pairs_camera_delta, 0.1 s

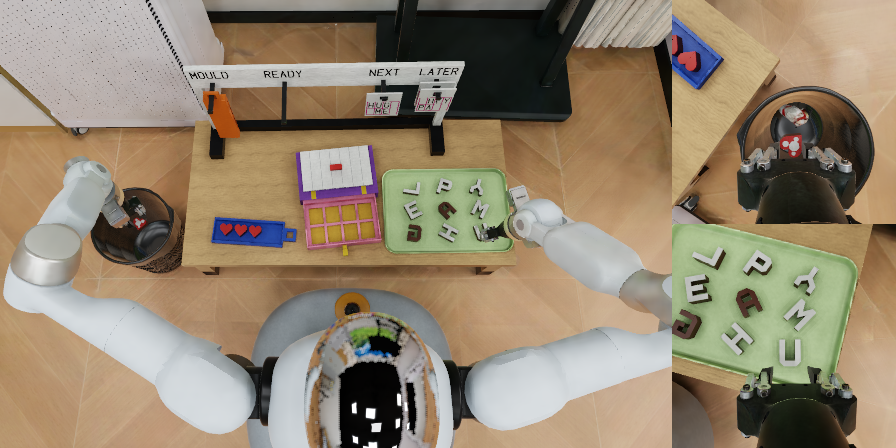R 437 30 1349, -4 13 99, 96 -26 8, 51. L -556 -4 1350, 1 30 95, -79 58 -18, 33. Camera 1584, -1 -29 -96

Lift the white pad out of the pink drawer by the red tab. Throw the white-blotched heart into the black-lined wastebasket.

R: position x=-1 y=-1 z=-1 grip=+1 | L: position x=+0 y=+0 z=+0 rotation rx=+0.1 ry=+0.0 rz=+0.0 grip=-11
